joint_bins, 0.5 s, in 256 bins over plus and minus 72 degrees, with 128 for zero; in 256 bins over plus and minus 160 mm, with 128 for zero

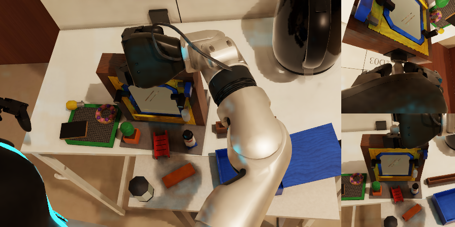R joints -84 -34 71 40 -86 -27 -71, 377 36 233, 59 48 -64, -67 74 -6, 21, tips -30 70 126, -26 99 122, -56 44 54. L joints 24 72 28 -8 -3 -15 -37, 212 270 170, -14 -32 -94, 92 -39 -1, 31, tips 7 67 131, 4 105 135, 43 41 59. Camera 22 -196 708, 44 27 -86, 21 -96 -20

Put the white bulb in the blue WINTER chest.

123 127 126 128 130 122 129 0 128 128 128 128 128 128 128 128 128 128 128 128 128 128 128 128 73 128 128 128 128 128 128 128 128 128
